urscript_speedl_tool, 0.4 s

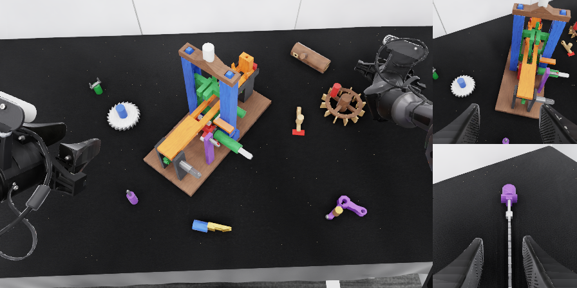R 387 661 543, 42 50 76, 87 1 -49, 32. L -194 409 224, 36 63 69, 89 -2 -45, 50. Camera 704, -2 88 47, 100 2 0

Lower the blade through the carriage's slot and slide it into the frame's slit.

speedl(in_tool([-0.001, 0.002, 0.028, -0.01, 0.00, -0.01]), a=5) # right
rq_move(174) # right
speedl(in_tool([0.000, 0.000, 0.000, 0.00, 0.00, 0.00]), a=5) # left
rq_move(126) # left
